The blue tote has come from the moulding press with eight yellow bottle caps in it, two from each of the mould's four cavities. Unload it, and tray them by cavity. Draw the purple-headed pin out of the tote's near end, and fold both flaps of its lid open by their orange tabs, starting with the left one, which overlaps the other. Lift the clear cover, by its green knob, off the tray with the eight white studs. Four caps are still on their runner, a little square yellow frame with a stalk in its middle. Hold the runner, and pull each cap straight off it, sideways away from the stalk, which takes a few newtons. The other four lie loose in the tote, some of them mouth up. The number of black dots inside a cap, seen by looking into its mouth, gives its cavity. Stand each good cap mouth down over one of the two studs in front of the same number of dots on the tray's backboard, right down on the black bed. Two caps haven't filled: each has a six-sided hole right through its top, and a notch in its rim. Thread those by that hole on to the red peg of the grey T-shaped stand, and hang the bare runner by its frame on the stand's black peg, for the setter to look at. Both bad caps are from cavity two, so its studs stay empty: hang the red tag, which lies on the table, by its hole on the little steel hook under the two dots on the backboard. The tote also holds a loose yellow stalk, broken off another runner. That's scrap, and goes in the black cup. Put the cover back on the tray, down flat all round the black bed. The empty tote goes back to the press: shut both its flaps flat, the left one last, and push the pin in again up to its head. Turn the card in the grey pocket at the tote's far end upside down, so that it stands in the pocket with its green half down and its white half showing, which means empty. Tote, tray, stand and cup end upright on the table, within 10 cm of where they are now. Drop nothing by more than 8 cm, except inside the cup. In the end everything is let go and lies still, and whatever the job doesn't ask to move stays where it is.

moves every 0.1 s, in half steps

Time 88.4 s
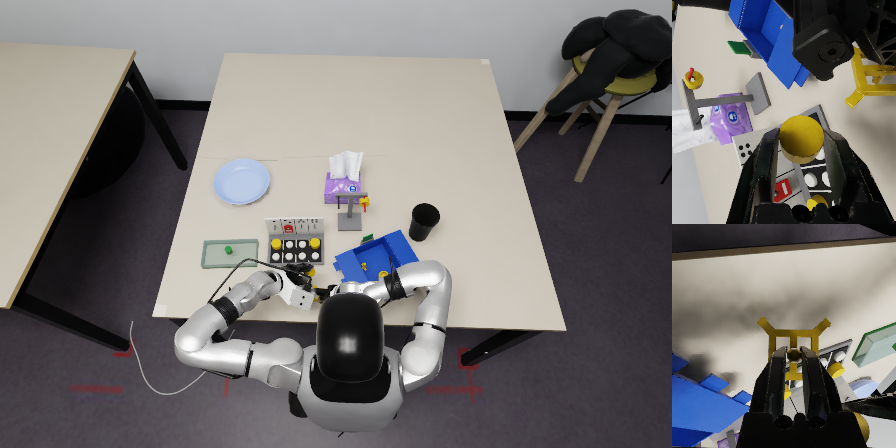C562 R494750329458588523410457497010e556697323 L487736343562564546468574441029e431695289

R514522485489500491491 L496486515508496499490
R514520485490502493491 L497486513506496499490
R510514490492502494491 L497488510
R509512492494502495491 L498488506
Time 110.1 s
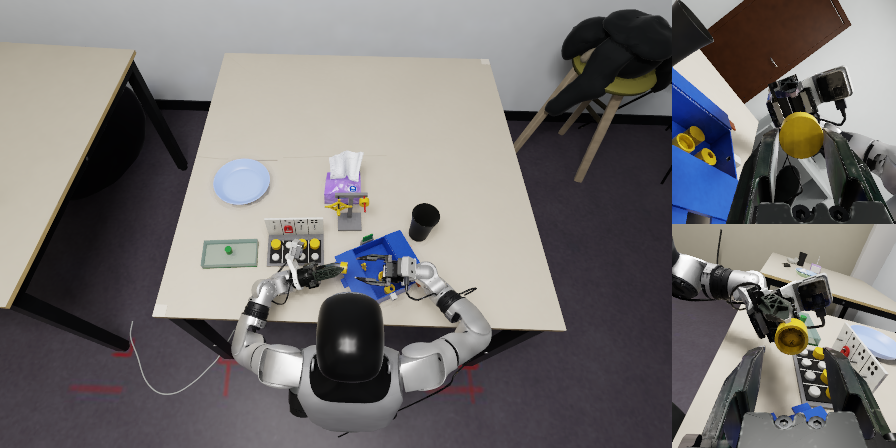C562 R517726341400498509509474596044e583718299 L508727342596475515488419443029e448738297

R536512505491510486500 L475520513506500522490
R524520511485514476500 L480522523511498531490
R524532511480516467500 L478530529514498541490
R518536509477516465500 L479536527513498543490
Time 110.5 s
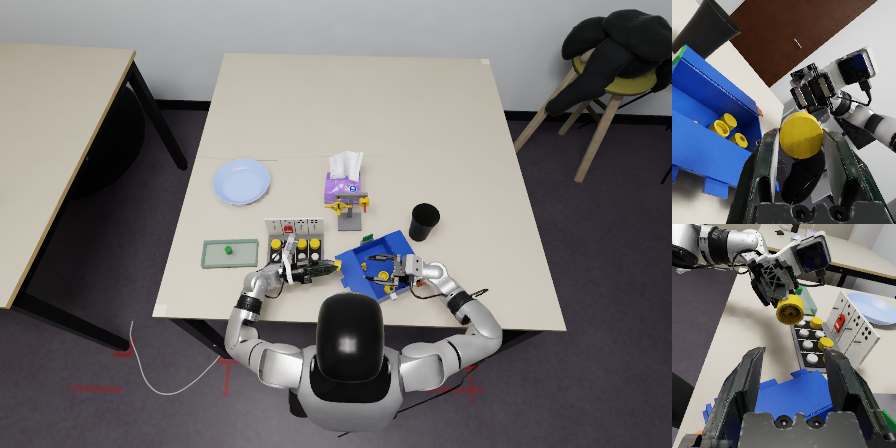C562 R522729343402513516514480597044e586712296 L504731346599492514503422437029e445734300

R518536509478516463500 L479536527513498545490
R520538510478518463500 L479536527513498545490
R520540510478518463500 L478536529513498545490
R521540511478518463500 L477534530514496544490
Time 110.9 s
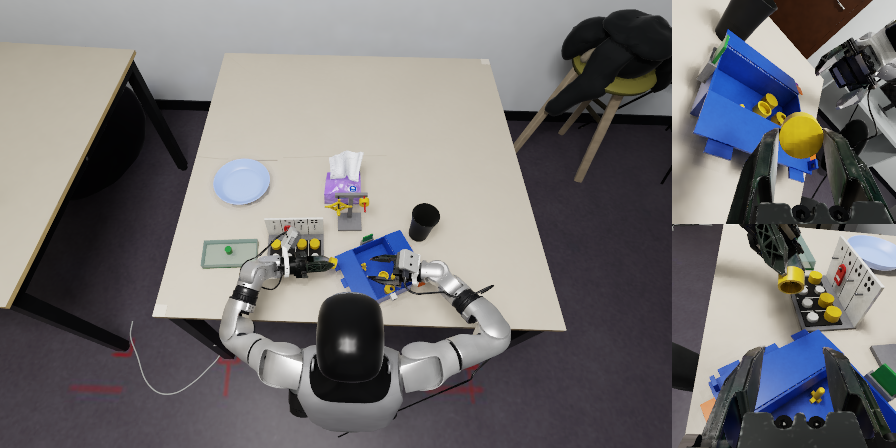C562 R526735344410536523520489597044e588706295 L501736350598517514522431430029e443728304

R524538511476518462500 L474534531514496544490
R526540509476518462500 L474534531513496545490
R526538509476518462500 L473534532513496545490
R526540509476520462500 L473534532513496545490
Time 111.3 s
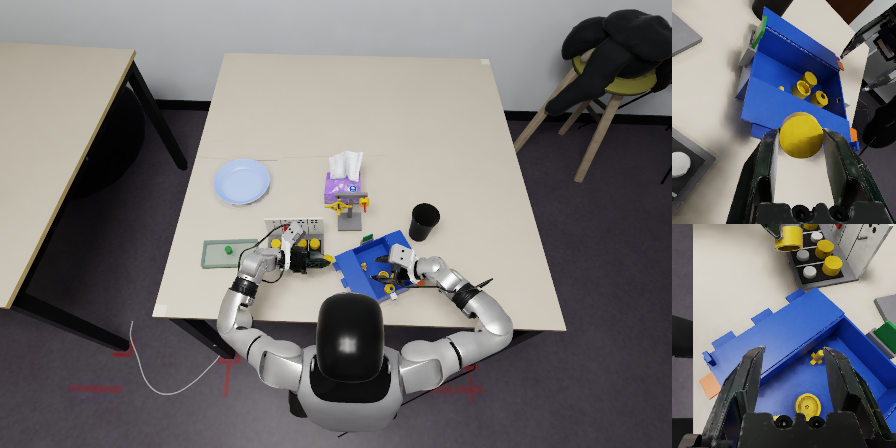C562 R529741346423558525528495596044e587702297 L498741354590540516538445425029e443723307

R527538511478520463500 L472534534516496545490
R528540509477520465500 L472532534516496545490
R528538509477520465500 L469532534516496545490
R528538509476520462500 L469530534516494545490
